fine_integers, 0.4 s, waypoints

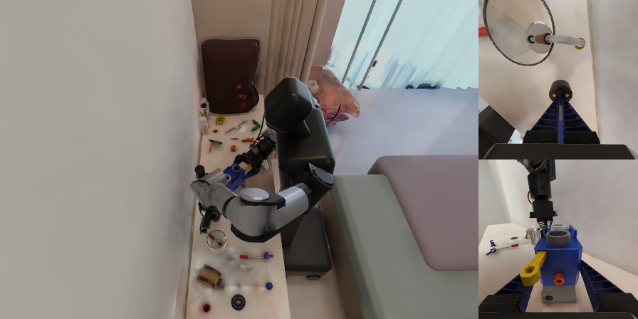R 248 -35 101, 65 76 1, 76 -65 0, 76. L 347 170 88, 2 -3 -100, 97 -23 2, 8. Camera 231 654 1118, 1 -61 -79, -100 -1 0
24812,-3511,10077,-16995,-7746,-17177,7605,34671,17028,8774,24379,19280,-39,759

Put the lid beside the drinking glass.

24812,-3511,10077,-17003,-7725,-17174,3469,34572,17977,4963,25216,18558,-65,0
